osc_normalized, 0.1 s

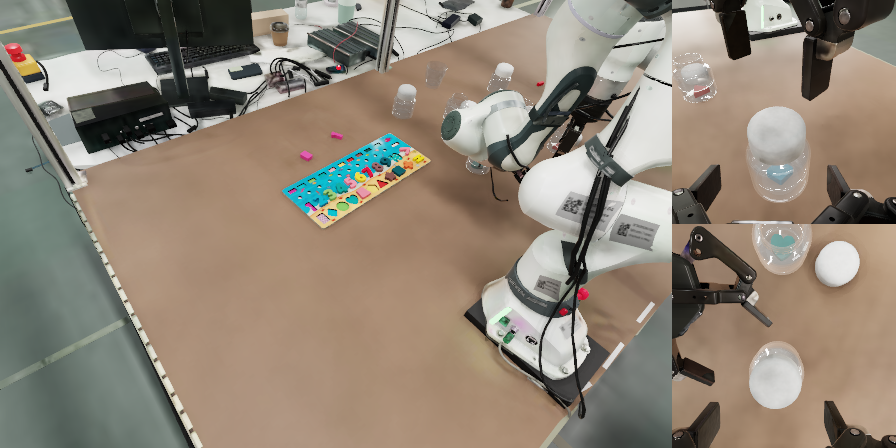R 202 118 159, 0 -1 -100, 32 -95 1, 87. L 226 167 94, -39 -78 -50, -89 45 0, 88. Camera -45 1146 775, 48 -46 -75, -62 -78 8

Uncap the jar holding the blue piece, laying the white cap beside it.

[0.003, 0.001, -0.048, 0.000, 0.000, 0.000, -0.99, -0.009, -0.031, -0.034, 0.000, 0.000, 0.000, -1.00]
